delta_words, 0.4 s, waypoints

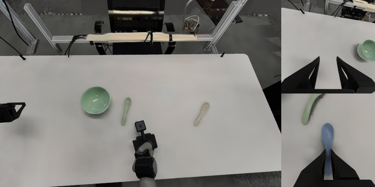R 34 752 78, -14 88 45, 95 -1 30, 14. L -508 607 193, 10 73 67, 99 -17 3, 49. Base. Camera 772, 3 92 39, 100 -4 0

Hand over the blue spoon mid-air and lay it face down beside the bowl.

R left 1 up 3 away 1 close 14 L left 1 up 1 away 1 ccw 1 tipleft 1 open 1 B500500500
